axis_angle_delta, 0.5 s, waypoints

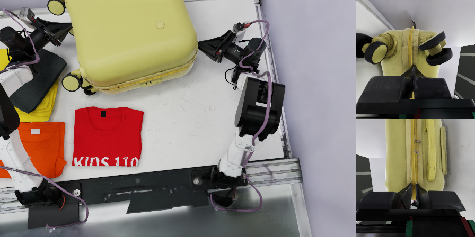R 479 -283 128, 66 75 -5, -2 -5 -100, 8. L 603 190 132, 69 -72 -4, 4 -2 100, 0. Camera 66 -159 885, 20 -2 -98, -10 -100 0

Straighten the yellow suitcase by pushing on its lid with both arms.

right position: -4.9 2.7 -0.4; rotation: 0.19 0.21 -0.96 6.1; gripper: 0.8
left position: 2.0 -3.0 -1.3; rotation: -0.05 0.08 -1.00 12.1
